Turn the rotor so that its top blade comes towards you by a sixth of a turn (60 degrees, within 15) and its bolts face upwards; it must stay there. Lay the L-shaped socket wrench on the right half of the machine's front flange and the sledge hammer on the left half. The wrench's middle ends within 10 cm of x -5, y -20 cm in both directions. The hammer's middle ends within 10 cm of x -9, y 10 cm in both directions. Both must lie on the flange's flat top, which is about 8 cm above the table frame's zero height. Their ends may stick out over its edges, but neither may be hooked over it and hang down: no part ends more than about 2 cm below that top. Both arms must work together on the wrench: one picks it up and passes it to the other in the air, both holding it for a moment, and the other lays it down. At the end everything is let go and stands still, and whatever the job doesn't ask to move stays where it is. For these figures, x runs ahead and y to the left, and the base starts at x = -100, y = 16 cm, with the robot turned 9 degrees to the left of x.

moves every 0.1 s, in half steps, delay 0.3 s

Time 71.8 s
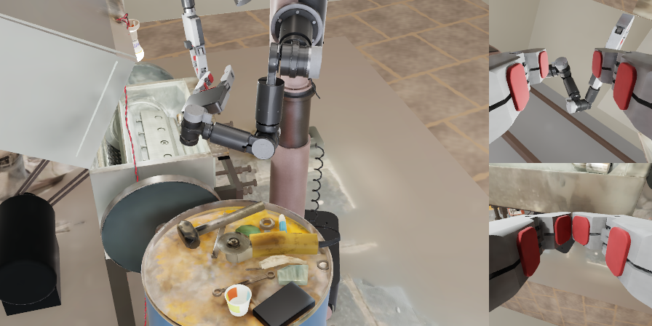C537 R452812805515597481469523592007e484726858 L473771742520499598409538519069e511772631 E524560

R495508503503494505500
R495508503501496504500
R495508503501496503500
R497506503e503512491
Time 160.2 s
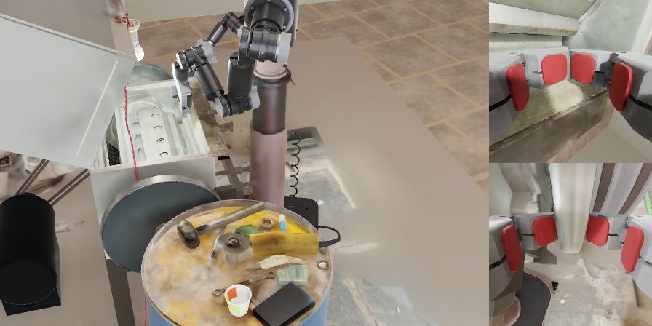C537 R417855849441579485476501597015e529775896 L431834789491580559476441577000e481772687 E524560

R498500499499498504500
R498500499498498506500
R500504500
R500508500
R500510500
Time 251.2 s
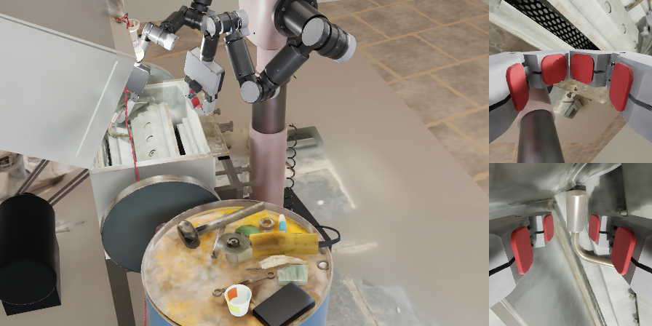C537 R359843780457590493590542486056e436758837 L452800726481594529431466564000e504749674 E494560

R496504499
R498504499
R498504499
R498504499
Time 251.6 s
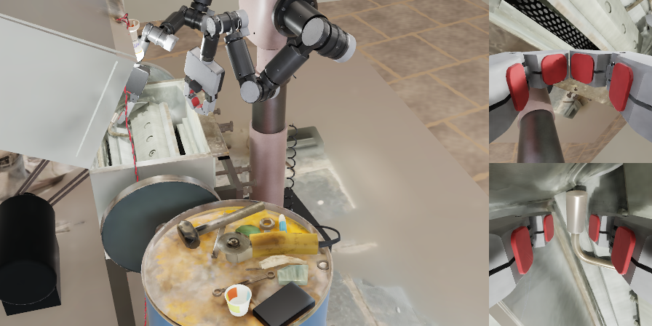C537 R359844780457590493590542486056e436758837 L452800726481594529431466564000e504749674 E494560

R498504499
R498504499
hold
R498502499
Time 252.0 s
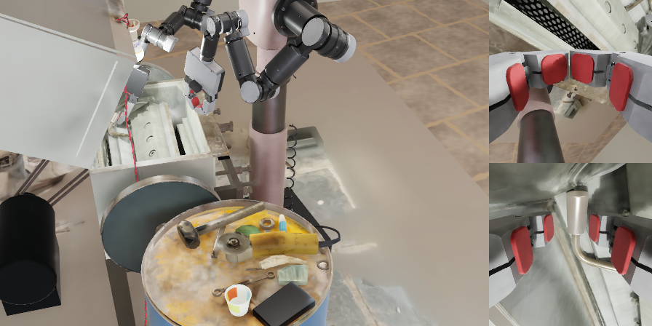C537 R358845780457590493590542486056e435758837 L452800726481594529431466564000e504749674 E494560

R498504499
R498504499
R498504499
R498504499
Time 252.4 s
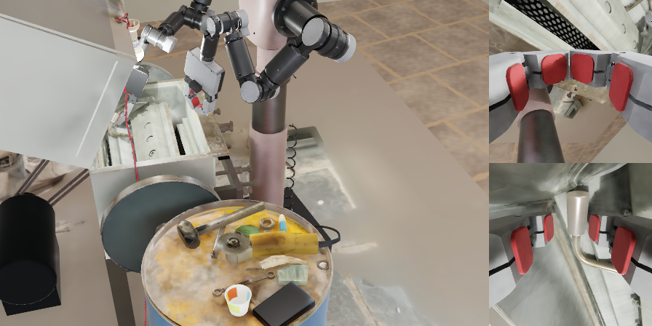C537 R358845780457590493590542486056e435758837 L452800726481594529431466564000e504749674 E494560

R498504499
R498504499
hold
R498502499
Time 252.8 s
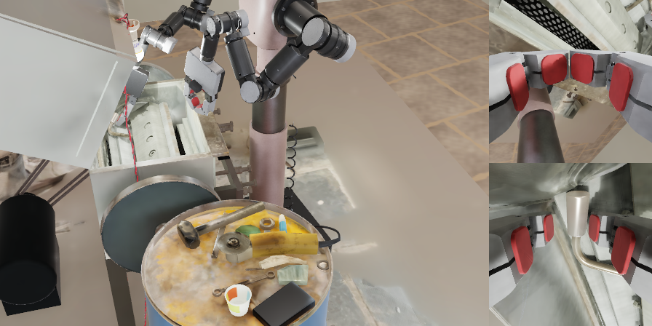C537 R357846780457590493590542487056e435758837 L452800726481594529431466564000e504749674 E494560

R499504497
R499504497
R498502499
R498502499
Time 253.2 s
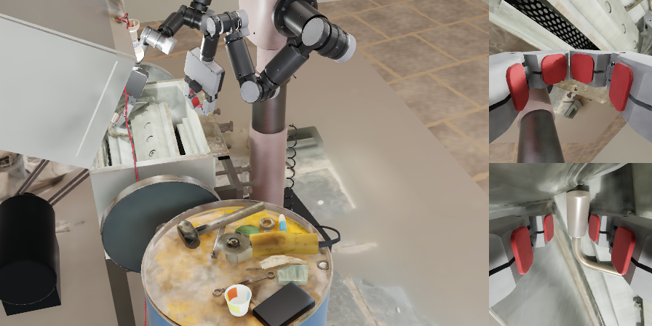C537 R357847780457590493590542486056e435758837 L452800726481594529431466564000e504749674 E494560

R498504499
hold
hold
hold
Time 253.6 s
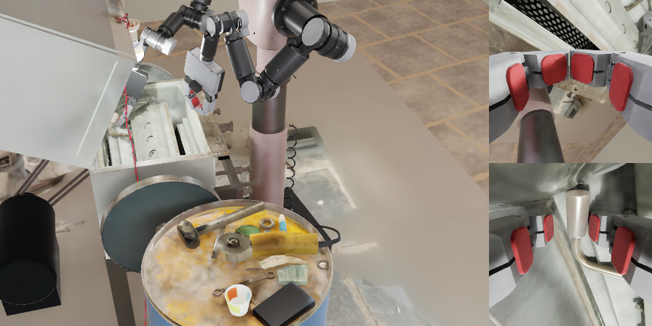C537 R357848780457590493590542486056e435757837 L452800726481594529431466564000e503749674 E494560

hold
hold
R501500498500500500490
R501498496500500500490
R503500497500500500492
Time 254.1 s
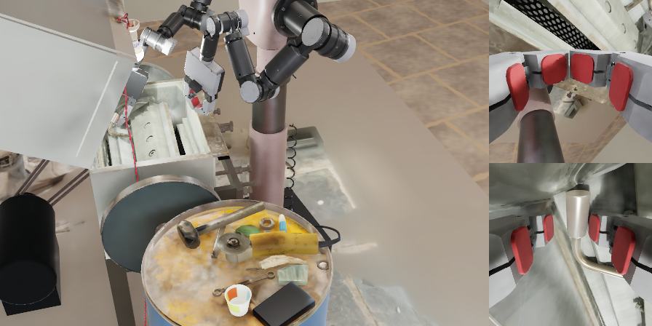C537 R357848780457590493590542486056e435757837 L452800726481594529431466564000e503749674 E494560

R501500496498500499492
R501500498500500500494
R501500498500500500494
hold
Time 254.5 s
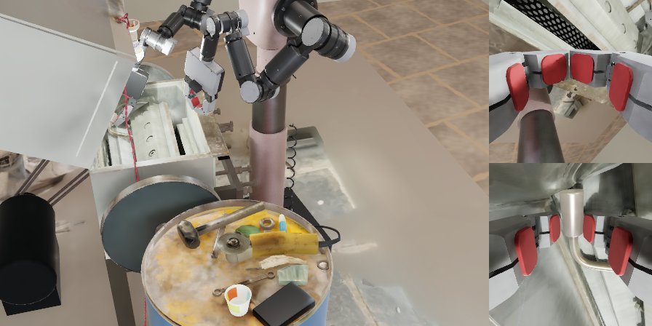C537 R357848779458590493590541486038e435757836 L452800726481594529431466564000e503749674 E494560

R500502500500498500495
R498502499500498500495
R498502499500500500506
hold
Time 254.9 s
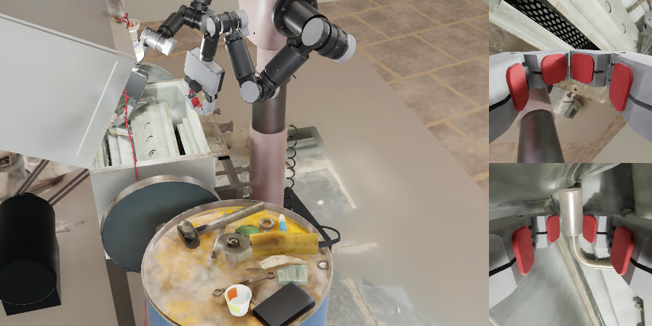C537 R357848779458590493590541486028e435757836 L452800726481594529431466564000e503749674 E494560

hold
hold
hold
hold
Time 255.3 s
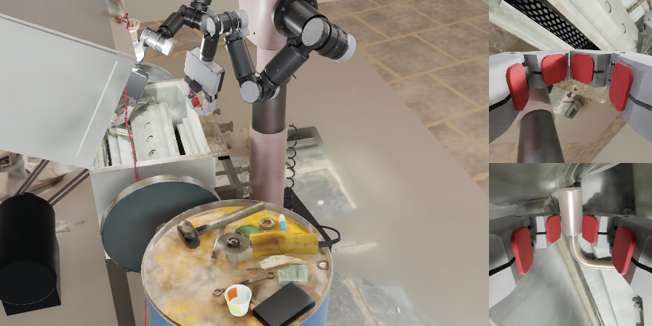C537 R357848779458590493590541486025e435757837 L452800726481594529431466564000e503749674 E494560

hold
R501500498502498501506
R500498500503496499506
R500498500503494499500
R500498500504492501500
R500502500502496501495
R500502500500498500494
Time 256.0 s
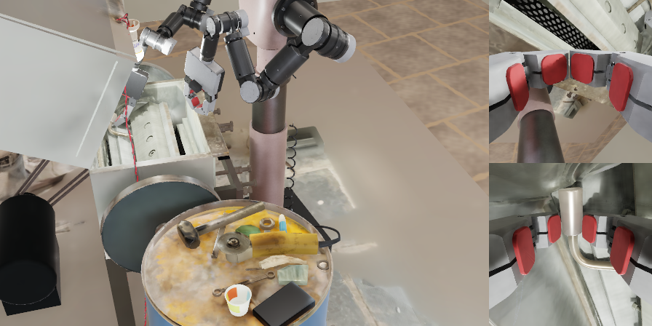C537 R357848779458591493590541488028e435757836 L452800726481594529431466564000e503749674 E494560

R500502500502498501506
hold
hold
hold
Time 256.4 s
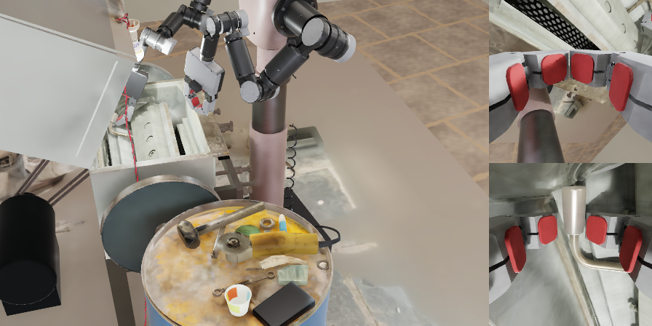C537 R357848779458590492591541491022e435757837 L452800726481594529431466564000e503749674 E494560

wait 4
R498500499
R496498499
R496498501
R496498501
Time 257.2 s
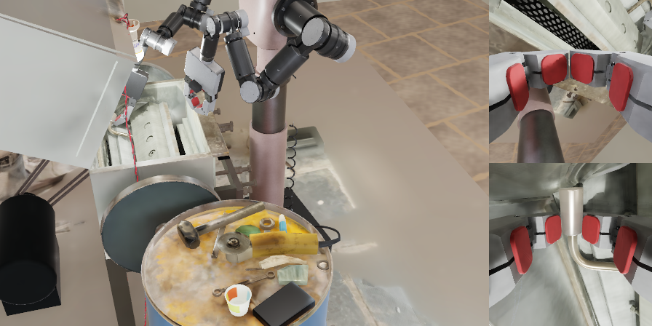C537 R357849779457590493590542491022e435757837 L452800726481594529431466564000e503749674 E494560

R496498499
R496498499
R496498501
R496496501
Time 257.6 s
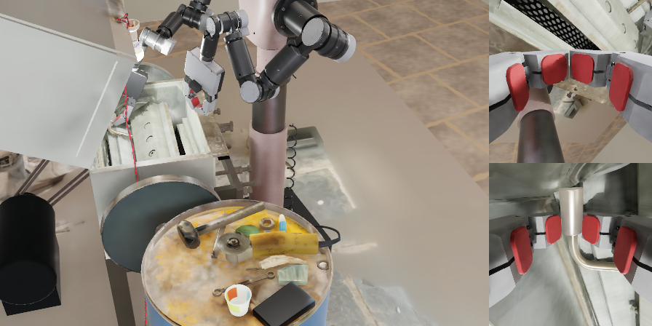C537 R357848779458590493591542492022e434756836 L452800726481594529431466564000e503749674 E494560

R496496499
R496498499
hold
hold
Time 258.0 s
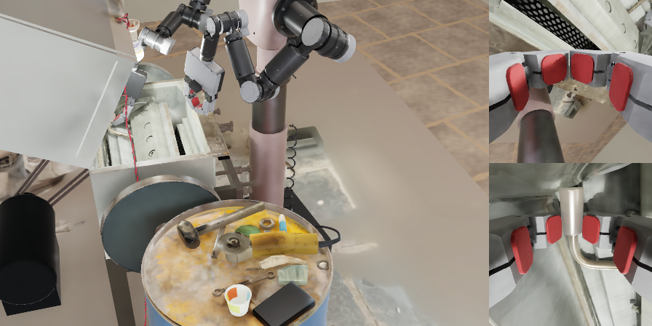C537 R356848779458590493591542492022e434756836 L452800726481594529431466564000e503749674 E494560

hold
hold
hold
hold
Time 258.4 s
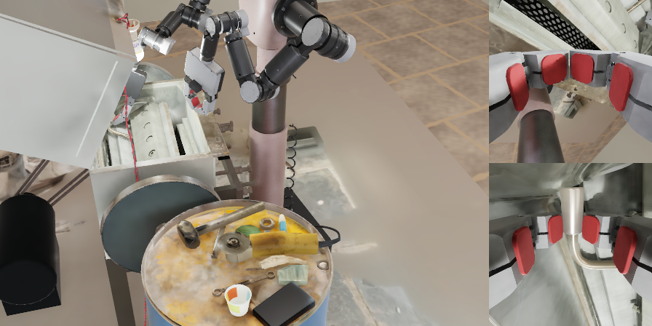C537 R356848779458590493591542492022e434756836 L452800726481594529431466564000e503749674 E494560

R498498499500500500508
R496498501500500500508
hold
R498498499
R496498499
R496500499
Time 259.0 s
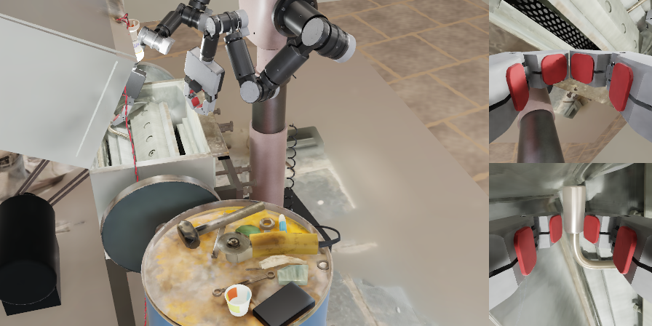C537 R355847779458590493591542492027e433755836 L452800726481594529431466564000e503749674 E494560

R496500499
R496500499
hold
R496500499
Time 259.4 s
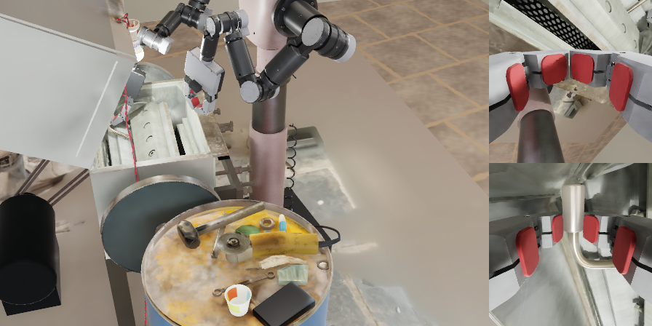C537 R355847778458590493591542492028e433755835 L452800726481594529431466564000e503749674 E494560

R494502500
R500500500
R500500500
hold
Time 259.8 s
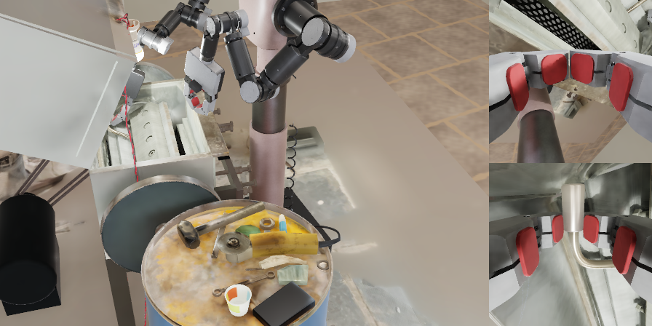C537 R354847778458590493591542492028e433754835 L452800726481594529431466564000e503749674 E494560

hold
hold
hold
R498498499500500500510
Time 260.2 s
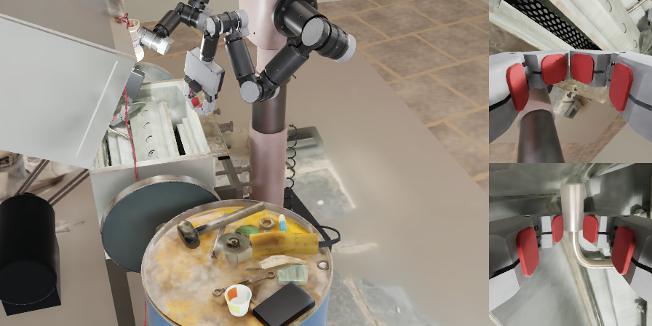C537 R354847778458590493591542492028e433754835 L452800726481594529431466564000e503749674 E494560

R498496499500500500510
hold
R498498499
R496498499
hold
R497498501
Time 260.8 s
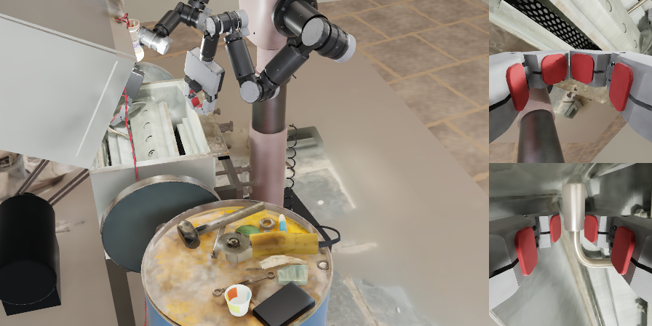C537 R353847778458590493591542492035e432754835 L452800726481594529431466564000e503749674 E494560

R496498501
R496498499
R496498499
R496498499
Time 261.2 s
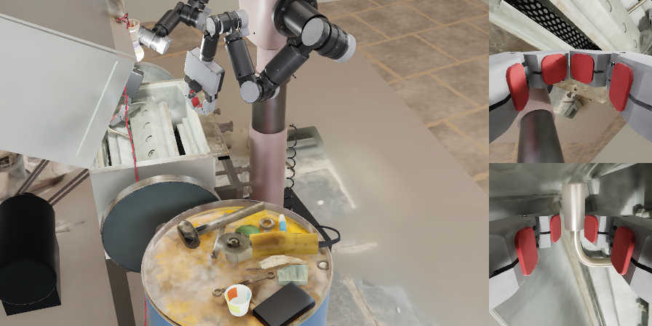C537 R353847778458590493591542491035e432753835 L452800726481594529431466564000e503749674 E494560

hold
R496498499
R496498499
hold
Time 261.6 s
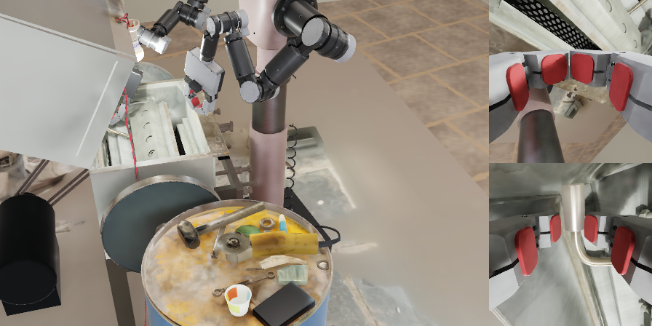C537 R352846779458590493590542491035e432752834 L452800726481594529431466564000e503749674 E494560

hold
hold
hold
hold
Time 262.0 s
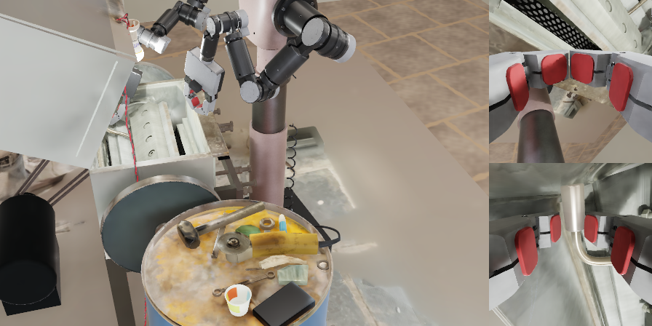C537 R351846779458590493590542491035e431752834 L452800726481594529431466564000e503749674 E494560

hold
R500502500503500499500
R500502500504498499500
R498500499506496500500
R498504499506496500500
R498504499506496500500
R500504500506496500500
R498502499
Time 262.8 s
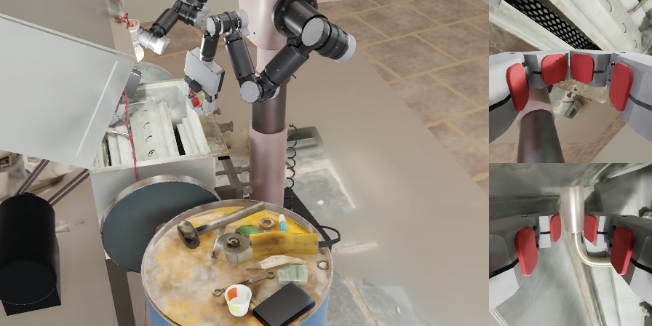C537 R351846779458591495591542494035e431750832 L452800726481594529431466564000e503749674 E494560

R497504501
R497504501
hold
R500504500
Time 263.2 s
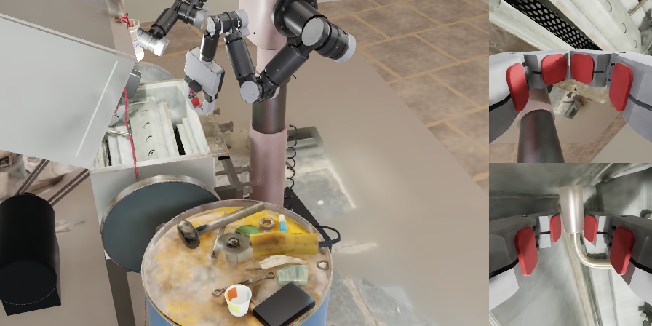C537 R350847779458591497591542497035e431748830 L452800726481594529431466564000e503749674 E494560

R500504500
R497504501
R497504501
hold
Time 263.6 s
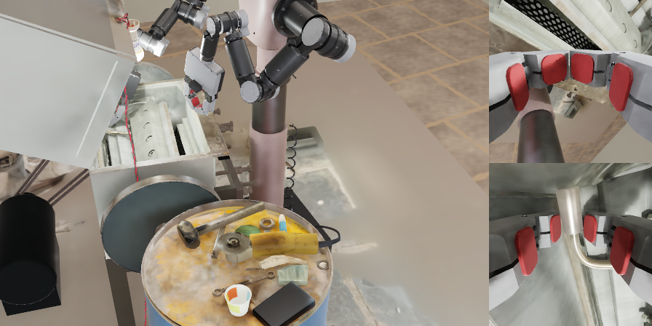C537 R350847778457590497590542497036e431748830 L452800726481594529431466564000e503749674 E494560

R500500500
hold
hold
hold
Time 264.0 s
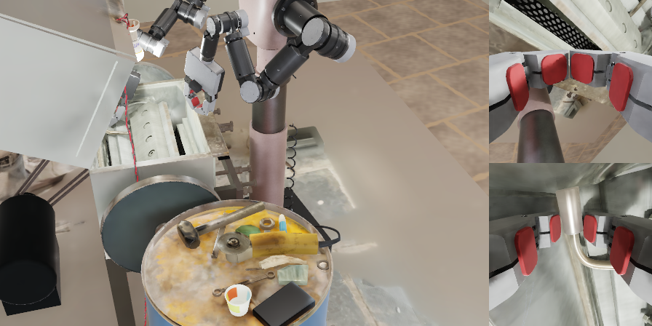C537 R349848778457590497590543497035e430747829 L452800726481594529431466564000e503749674 E494560

hold
R500500500502494501500
R500500500506488502500
R500502500506488500494
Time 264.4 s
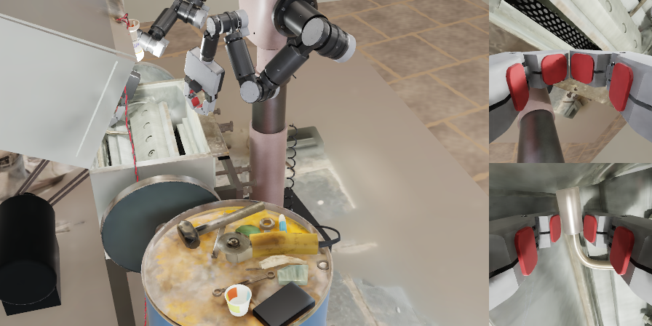C537 R349848778457590497590543498035e430747829 L452800726481594529431466564000e503749674 E494560

R500502500506488500494
R500500500504494501496
R500502500500498500495
R500502500500500500505
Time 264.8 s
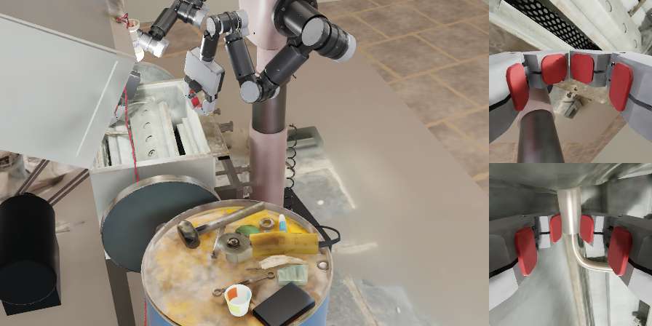C537 R349848778457590497590543506028e430747829 L452800726481594529431466564000e503749674 E494560

R498502499
hold
hold
hold
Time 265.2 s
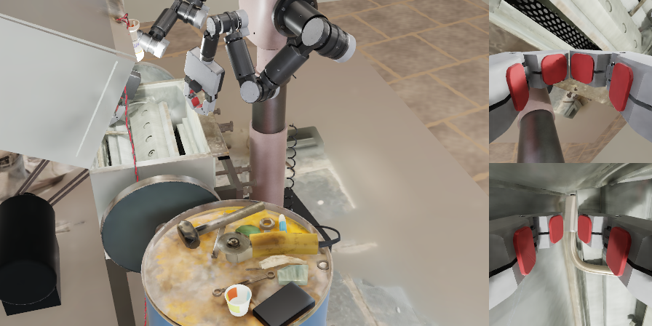C537 R350848778457590497590543509022e430747829 L452800726481594529431466564000e503749674 E494560

hold
hold
hold
hold
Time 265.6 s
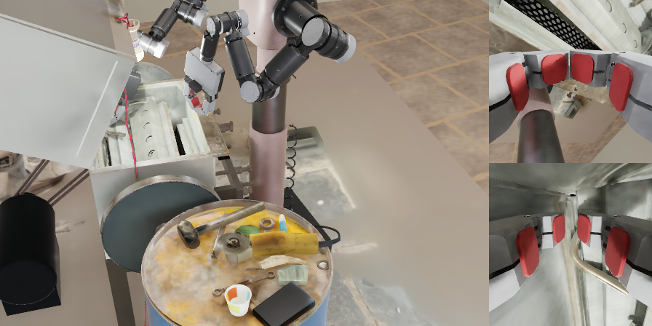C537 R350849778457590497590543509022e430747829 L452800726481594529431466564000e503749674 E494560

R502496501
R504492501
R506484500
R510478501
R513476498
R513478498500496500500
R514482496504490501500
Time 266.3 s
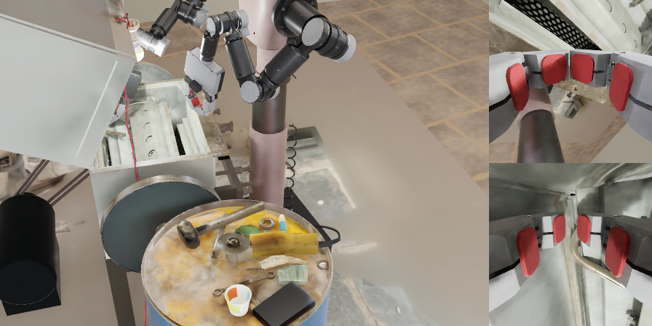C537 R351846778457590497590543508022e430748830 L452800726481594529431466564000e503749674 E494560

R515486494506488502500
R516490489508484503500
R517496487509478503500
R518500485511474504500
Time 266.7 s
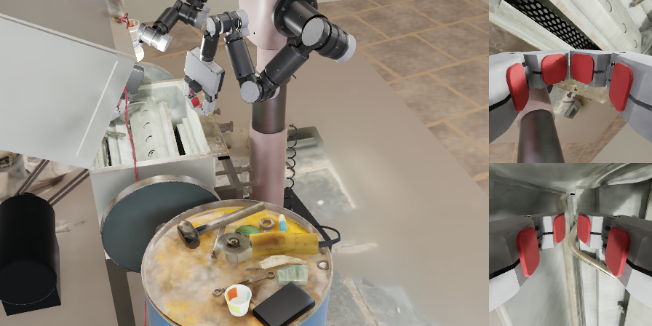C537 R354842778457590497590543512022e431750832 L452800726481594529431466564000e503749674 E494560

R518502485513472504500
R520502484515470507505
R520502485515470507505e520520498
R520504484513470504500e523520495
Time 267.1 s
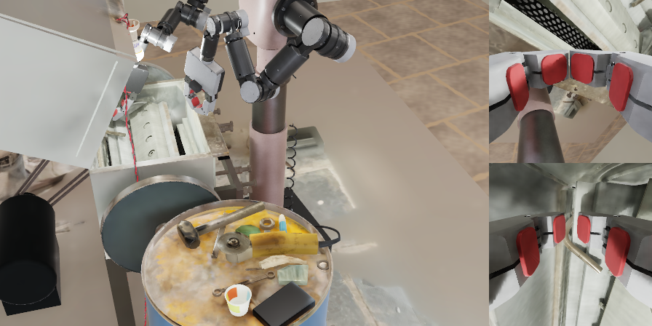C537 R358840774455589496584544532022e432752832 L452800726481594529431466564000e503749674 E494560

R521504482511472504500
R520504484513470504500
R518502483513472504500
R509502491508484503500e521514492
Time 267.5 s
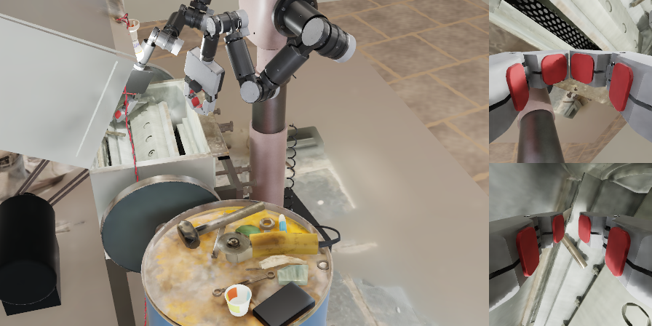C537 R362841771452588494572543555025e435755832 L452800726481594529431466564000e503749674 E494560

R509502492508484503505e526518492
R517504487508480503505
R514502490508482503500
R511502491508484503500
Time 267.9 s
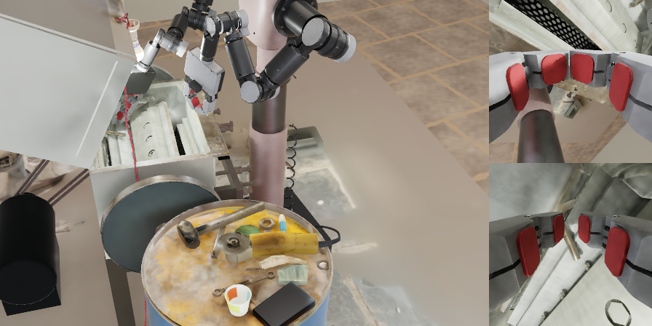C537 R364841768450587493559539571028e437757832 L452800726481594529431466564000e503749674 E494560

R509502492508484503500e521512494
R509502492508484503500e523514493
R511502491506488502500
R509502492506488502505
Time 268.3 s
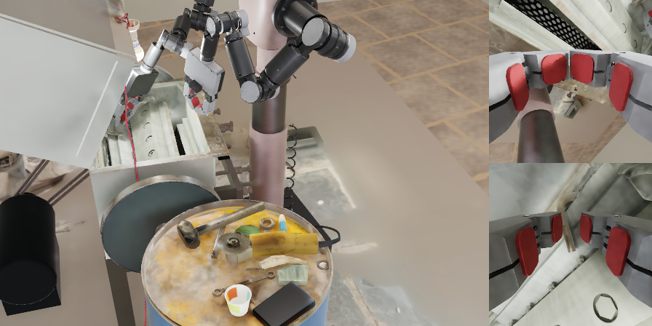C537 R367841766450586491547536580030e439758831 L452800726481594529431466564000e504749674 E494560

R508502494506488502505
R506500496503490503500e516510497
R506500496503492503500e518510496
R508504496504492499500
